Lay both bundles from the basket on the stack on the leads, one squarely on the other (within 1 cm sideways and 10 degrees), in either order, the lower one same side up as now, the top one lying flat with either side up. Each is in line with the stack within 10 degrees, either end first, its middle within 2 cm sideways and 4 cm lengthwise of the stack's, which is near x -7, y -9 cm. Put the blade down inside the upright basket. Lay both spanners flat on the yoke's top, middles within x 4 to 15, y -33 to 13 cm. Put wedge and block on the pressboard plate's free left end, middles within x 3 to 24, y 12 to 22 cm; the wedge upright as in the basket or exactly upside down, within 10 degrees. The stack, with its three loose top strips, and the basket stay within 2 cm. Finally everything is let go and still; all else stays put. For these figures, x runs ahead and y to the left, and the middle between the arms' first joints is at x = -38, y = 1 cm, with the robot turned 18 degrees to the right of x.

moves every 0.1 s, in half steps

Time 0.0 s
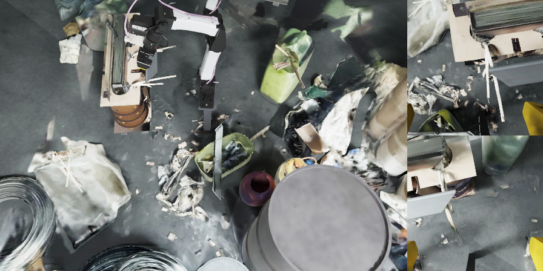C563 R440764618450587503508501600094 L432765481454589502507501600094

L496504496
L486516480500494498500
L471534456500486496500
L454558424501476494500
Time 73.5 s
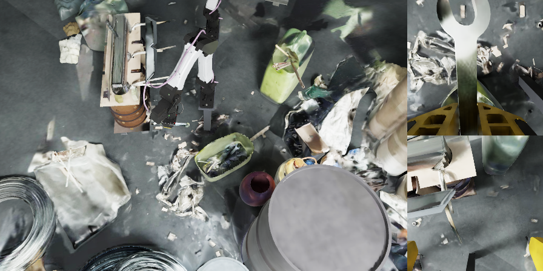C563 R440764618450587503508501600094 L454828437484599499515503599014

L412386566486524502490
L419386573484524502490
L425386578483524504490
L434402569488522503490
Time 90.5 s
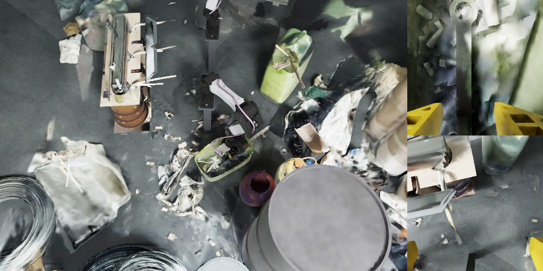C563 R440764618450587503508501600094 L532919435488597480431507572044

L511520489
L509524493
L504522496
L504520498
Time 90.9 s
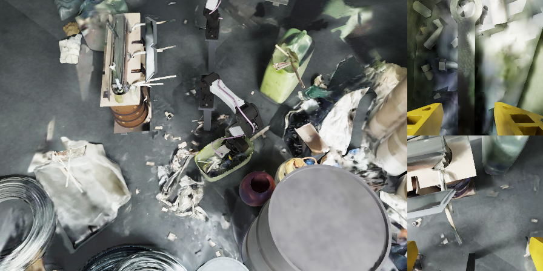C563 R440764618450587503508501600094 L532923434488597479431507572044

L504518498
L506518497
L507514495
L507510495
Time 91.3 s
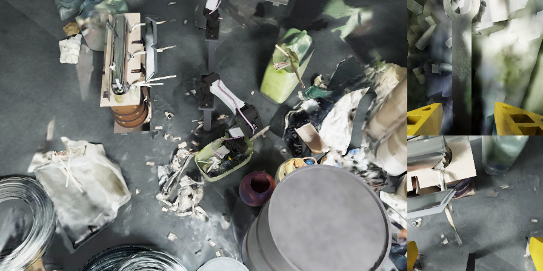C563 R440764618450587503508501600094 L532926434488597479431507572044

L506504497
L506502497
L504500496
L504500496
L504500496
L504500496
L504500496
L504500498
L504500498
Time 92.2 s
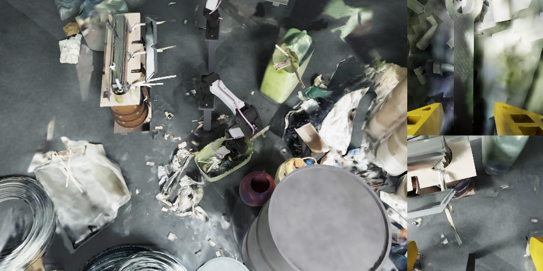C563 R440764618450587503508501600094 L532926434489597479431507572044

L504500498
hold
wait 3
L502500500500500498460
L502500500500500498460
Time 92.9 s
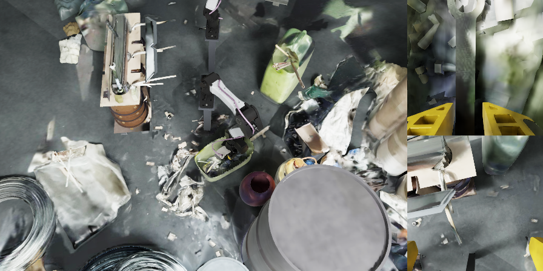C563 R440764618450587503508501600094 L533926434489597479431508572024

L502500500500500500476
L498500502500500500486
L498500502500500500486
L498500502500500500486
L498452500
L500404496
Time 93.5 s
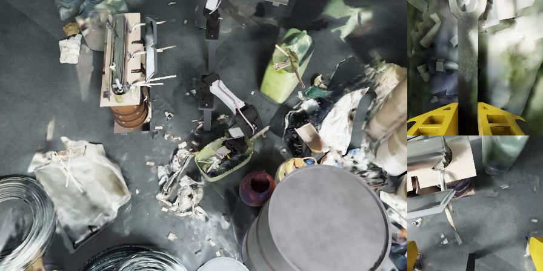C563 R440764618450587503508501600094 L533924434490597479431509572015

L498360486500504500490
L497340473500506500490
L475352459498514500490
L447366456500522502490
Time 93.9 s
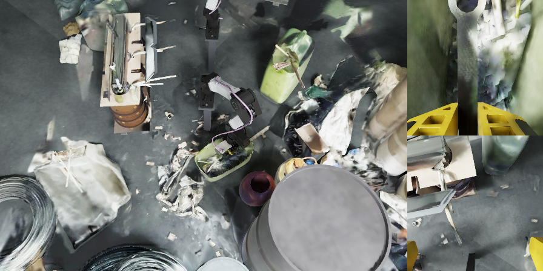C563 R440764618450587503508501600094 L532900429491597477434511574015

L414382460504528504490
L399392468507530505490
L392398478509530505490
L394398478508530503490
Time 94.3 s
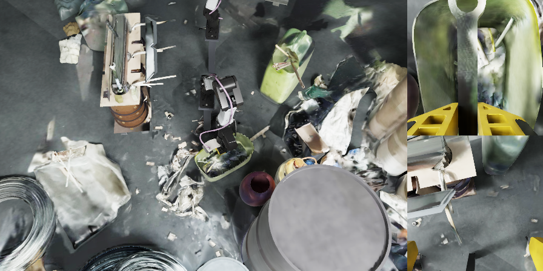C563 R440764618450587503508501600094 L516882422486597480450510586015

L393398488508528503490
L392398498508528503490
L390398512509528505490
L391400518510528503490
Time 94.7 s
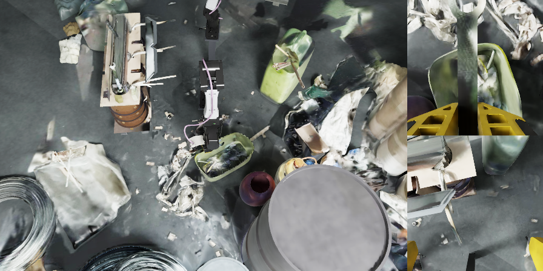C563 R440764618450587503508501600094 L498867419482597484467510594015

L391398522508528503490
L391396520504528502490
L393392524502528504490
L396392530502528504490
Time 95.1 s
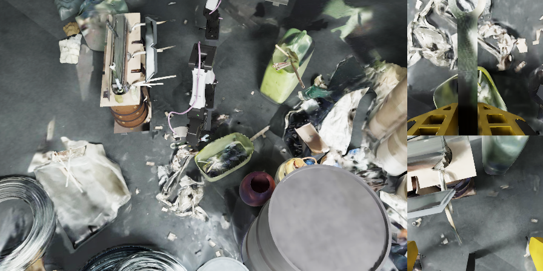C563 R440764618450587503508501600094 L479852422478597488486508599015

L397392539502528504490
L398392545502528504490
L401392553502528504490
L405390560500528504490
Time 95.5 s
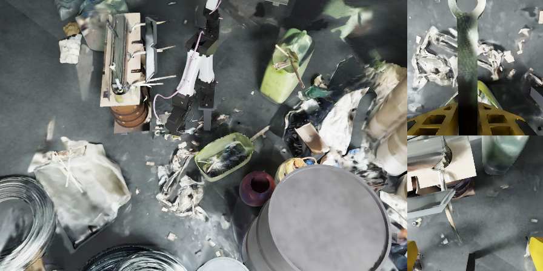C563 R440764618450587503508501600094 L462837429474596493504509600015

L410390566499528506490
L413388571497528506490
L419388577495526506490
L422386582495526507490
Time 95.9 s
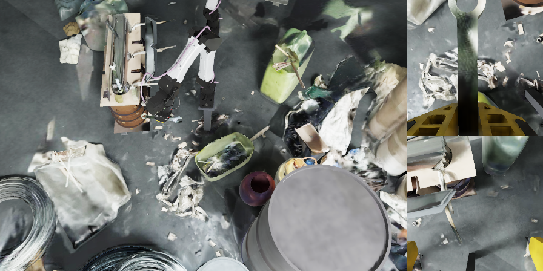C563 R440764618450587503508501600094 L448824439472596497520510597015

L426388588495526507490
L430390589495526507490
L433412579495526506490
L438432567497524506490
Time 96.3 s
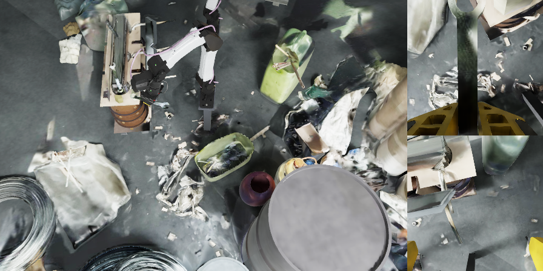C563 R440764618450587503508501600094 L435809454469595500538512592015

L441450556498522504490
L436470551500522502490
L430478550500524502490
L426482550502524504490
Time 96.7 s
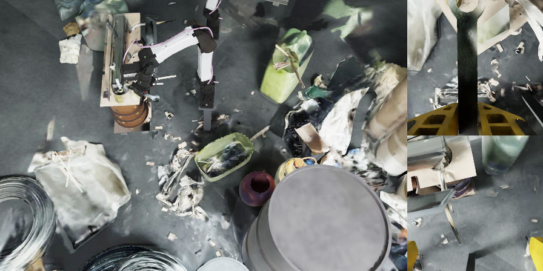C563 R440764618450587503508501600094 L424806465471596506552510585015

L425480554501524506490
L427478560501524506490
L428478564503526508490
L432478569505526509490
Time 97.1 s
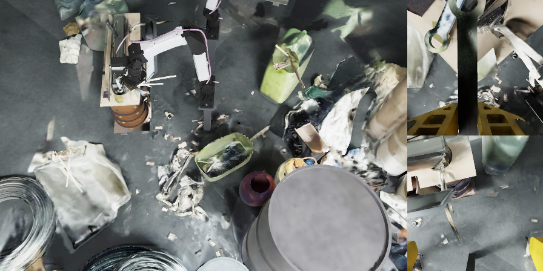C563 R440764618450587503508501600094 L413807474474596510563509577015

L433478573505526509490
L437478577507526509490
L438476584507528511490
L444478586509526511490
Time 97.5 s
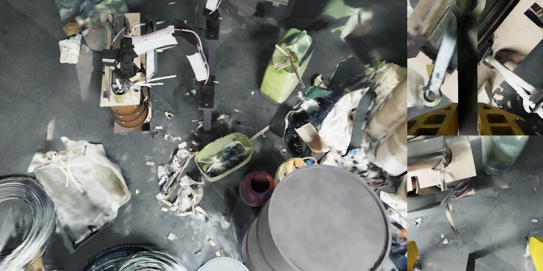C563 R440764618450587503508501600094 L404807485475596515572508569015

L446478586509526509490
L450478589509526509490
L451478591511526511490
L457478592511526511490
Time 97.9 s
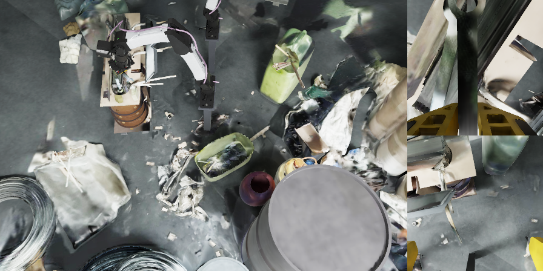C563 R440764618450587503508501600094 L397808498476595520580508559015

L459476594511526511490
L459476598511526511490
L463476598511526511490
L471484593511526509490
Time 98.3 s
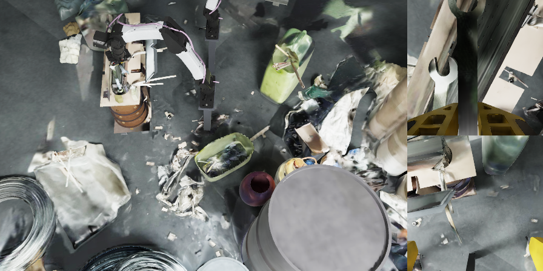C563 R440764618450587503508501600094 L392808510477594524586508551015

L477488582511522509490
L482490568509518509490
L481486558509516511490
L476480552509514513490
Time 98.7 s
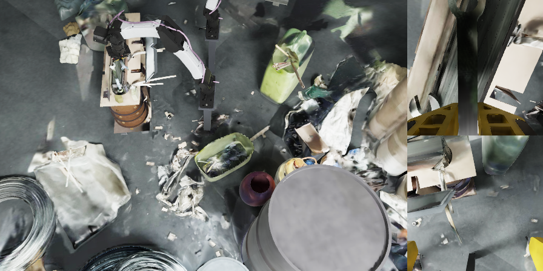C563 R440764618450587503508501600094 L392811519480594527590506544015

L475476545511512513490
L476480535511510513490
L480486530509510513490
L481490526509508513490
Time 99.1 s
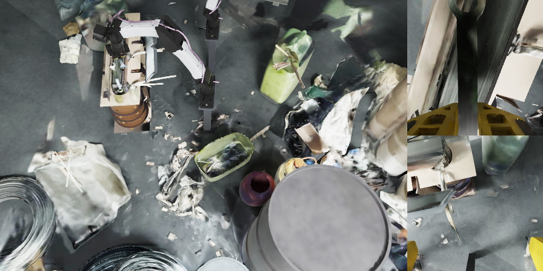C563 R440764618450587503508501600094 L390811523479593529591508542015

L485496526509508511490
L489504527507508509490
L491504525507508507490
L491498523507508507490
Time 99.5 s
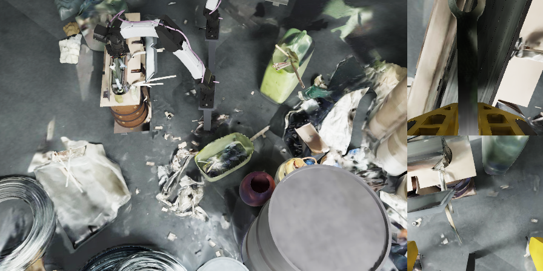C563 R440764618450587503508501600094 L389813524478593529591509541015

L490494521507508507490
L492490519507508507490
L494490519507508507490
L494490517507506507490
L494490517507506507490
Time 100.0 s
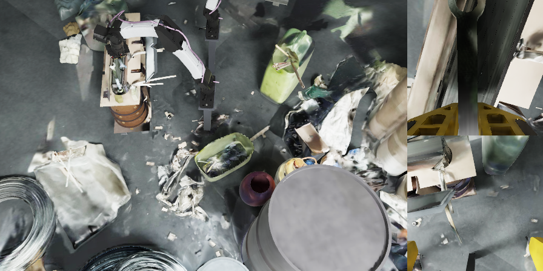C563 R440764618450587503508501600094 L389813524478593529591509541015

L494490517507508507490
L492486517507508507490
L492486517507508507490
L492486517507506507490
L492486517507506507490
L492486517507506507490
L492486517507506507490
L492486517507506507490
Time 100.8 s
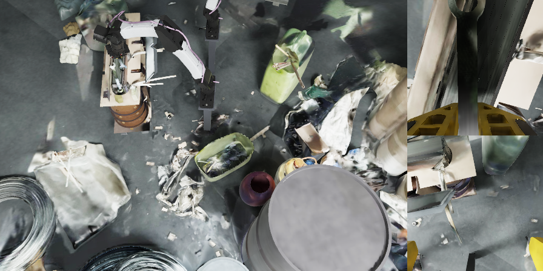C563 R440764618450587503508501600094 L389813525478593530591509541015

L494486515505506507490
L494488513503506506490
L497490508502504504490
L497490506
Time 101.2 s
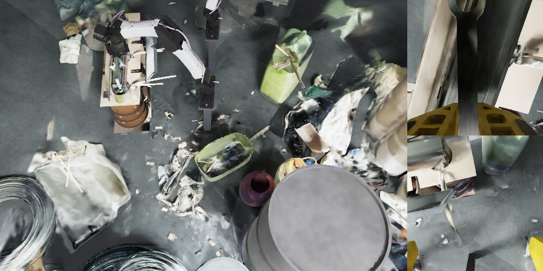C563 R440764618450587503508501600094 L389813526477592532592509539015

L498492504
L498490502
L496490502
L498490502
L498490502
L496490502
L498492502
L498498504
L497506506
L498506504502502504516
L500506504502502502516
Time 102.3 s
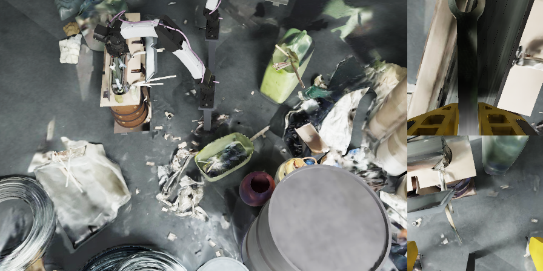C563 R440764618450587503508501600094 L388813526476592532592510539022

L500500502502502502514
hold
hold
L504500498
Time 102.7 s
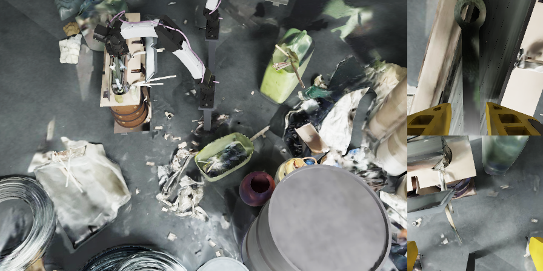C563 R440764618450587503508501600094 L388813527476591534592510539030

L507472509493502505500
L512442521488504513500
L515436542481504524500
L516430554474504537500
L514438556469500545494
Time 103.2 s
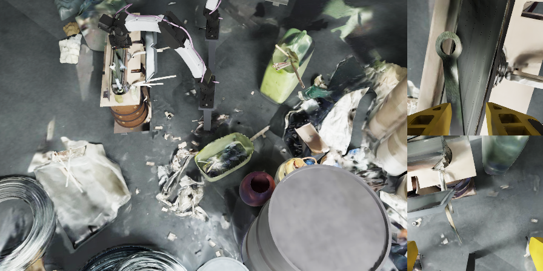C563 R440764618450587503508501600094 L392808537470591529593521530029

L508456551466496548494
L499472544466492548494
L493476540466490550500
L491468539466488552500
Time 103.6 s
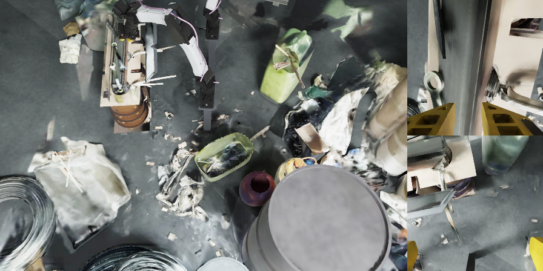C563 R440764618450587503508501600094 L396809549455588517589542519022

L490458539468488553500
L484452520479488544500
L479460512481486540494
L479470506480486536494
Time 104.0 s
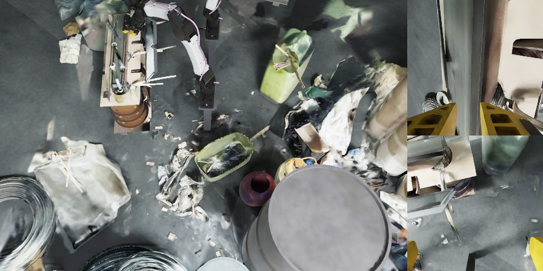C563 R440764618450587503508501600094 L398806558442581510581557512020

L481476506480486534500
L485484508483488528500
L483498504486490520500
L477508493486490517500
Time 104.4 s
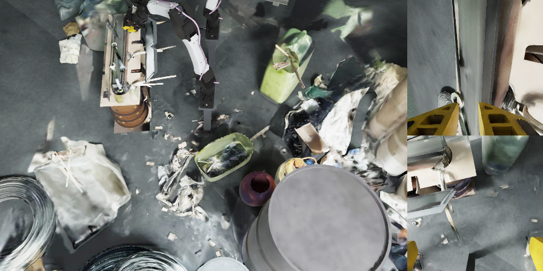C563 R440764618450587503508501600094 L397804561433574504574567509017

L473510491488490513500
L473508493488492513500
L473508493490492513500
L472504495490492513500
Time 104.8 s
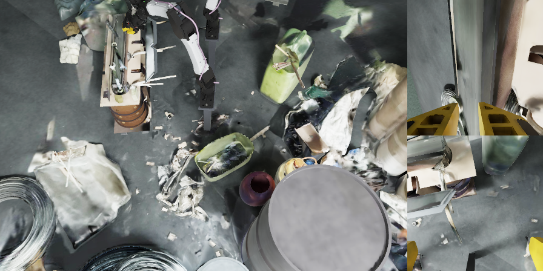C563 R440764618450587503508501600094 L395807561431572500572569507017

L474496495492492513500
L479492494495492511500
L481486494497492512500
L483484494497494512500
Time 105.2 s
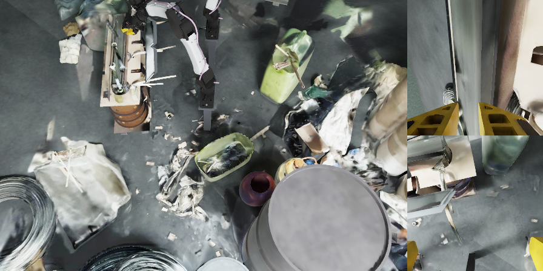C563 R440764618450587503508501600094 L394809561430572499572570506017

L483484492497494512500
L485484492497494510500
L485486492497492510500
L487488490497492508500
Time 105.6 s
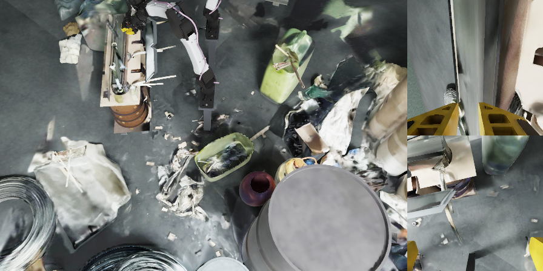C563 R440764618450587503508501600094 L394808562430571499571570506017

L487488490497492508500
L487488490497492508500
L487488490497492508500
L487488490497492508500
L487488492497494508500
L491490495499494506500
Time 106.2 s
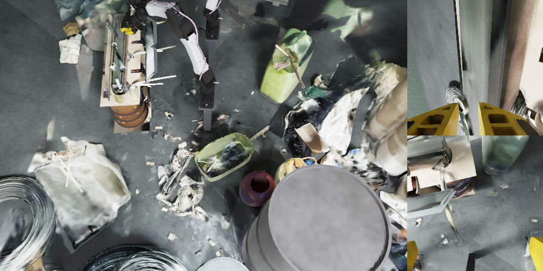C563 R440764618450587503508501600094 L393807561428569497569572506017

L494494497
L494496499
L496496500
L496498502
L496498502
L496498502
L496498500
L496498500
L496498500
L498496502
L498496502
L496498502
L482512500
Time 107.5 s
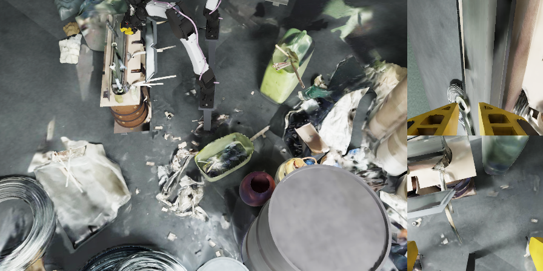C563 R440764618450587503508501600094 L392807561428569496569573506017

L470522501502496502500
L468528502
L466526498
L468514494
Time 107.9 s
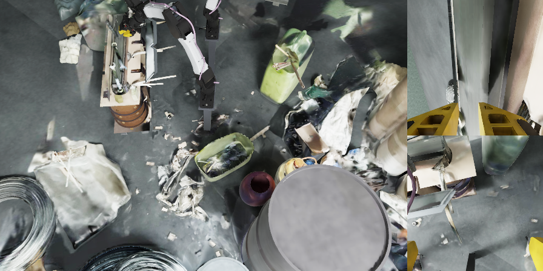C563 R440764618450587503508501600094 L389812561428569495569572507017

L468504496
L472500501
L475502503
L479508504
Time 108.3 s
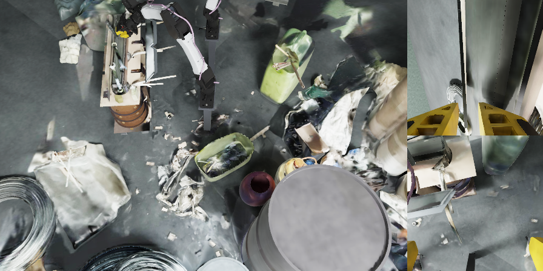C563 R440764618450587503508501600094 L385813560427568494567573508017

L482510502
L484510502
L488506503
L492502503
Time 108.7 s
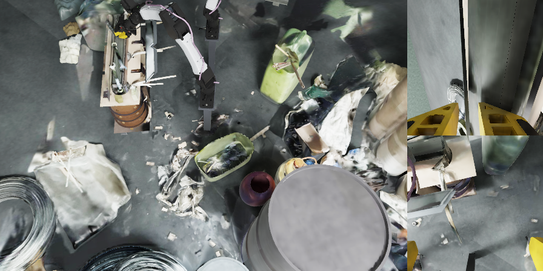C563 R440764618450587503508501600094 L383814560427568494567574508017

L496502504
L495502506
L496502504
L496502504
L498504504
L498504504
L498504504
L498504504
L498504504
L498504504
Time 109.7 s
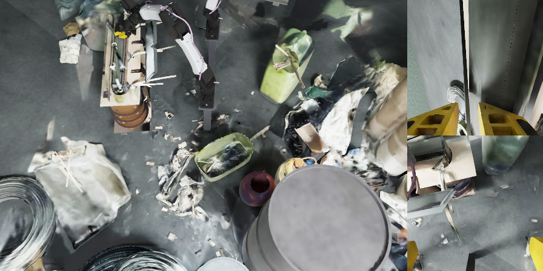C563 R440764618450587503508501600094 L383814560427568495567573508017

L498502502
hold
hold
hold
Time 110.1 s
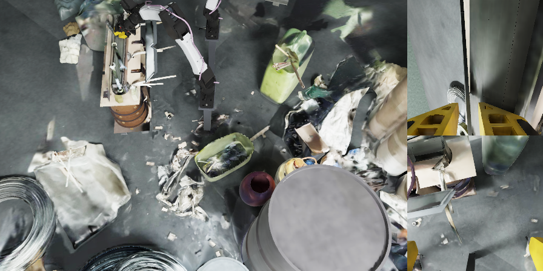C563 R440764618450587503508501600094 L382814561427568496568573508017

L500502500500500500483
L500502500500500500483
L500502500500500500495
L506508499
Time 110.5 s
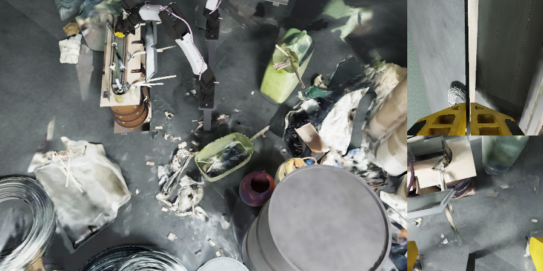C563 R440764618450587503508501600094 L381813561426567496566574509003

L506508501
L506508499
L517464494498500496498
L527420489500498496498
L542418465507494495498
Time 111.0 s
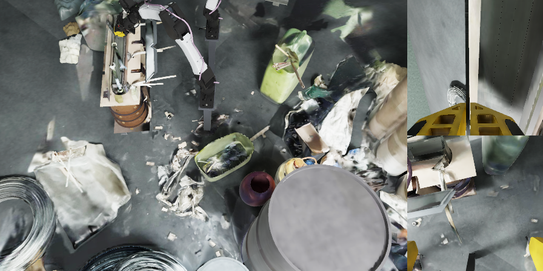C563 R440764618450587503508501600094 L382812560427568495568573508003

L557422442517490496498
L565428423525486497498
L560444414528482499498
L554460416530480499498
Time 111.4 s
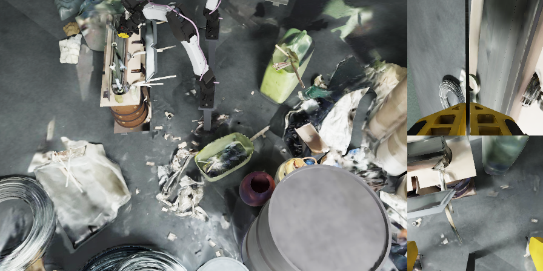C563 R440764618450587503508501600094 L391804549431572496571569517003

L553476422530482499498
L553480427532482500498
L548474431534482504498
L546468433536482506498
